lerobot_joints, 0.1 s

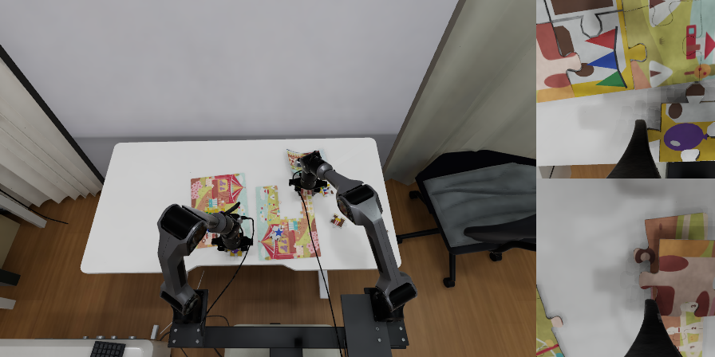R joints 26 141 -107 0 60 31, 422 -99 43, -2 -1 -100, -8 -100 1, 46. L joints -33 109 -35 7 21 -39, 198 181 32, -3 2 -100, -1 -100 -2, 53. Camera -142 33 1144, 50 2 -87, -1 -100 -2
{"right_j1.pos": 26.0, "right_j2.pos": 140.6, "right_j3.pos": -106.7, "right_j4.pos": -0.5, "right_j5.pos": 59.9, "right_j6.pos": 31.2, "right_grip.pos": 46, "left_j1.pos": -32.6, "left_j2.pos": 108.6, "left_j3.pos": -34.9, "left_j4.pos": 7.2, "left_j5.pos": 21.2, "left_j6.pos": -38.7, "left_grip.pos": 53}

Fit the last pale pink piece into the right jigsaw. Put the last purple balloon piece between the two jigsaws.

{"right_j1.pos": 27.2, "right_j2.pos": 143.8, "right_j3.pos": -115.1, "right_j4.pos": -1.0, "right_j5.pos": 64.2, "right_j6.pos": 29.0, "right_grip.pos": 43, "left_j1.pos": -40.3, "left_j2.pos": 109.2, "left_j3.pos": -35.5, "left_j4.pos": 7.4, "left_j5.pos": 19.6, "left_j6.pos": -52.0, "left_grip.pos": 51}
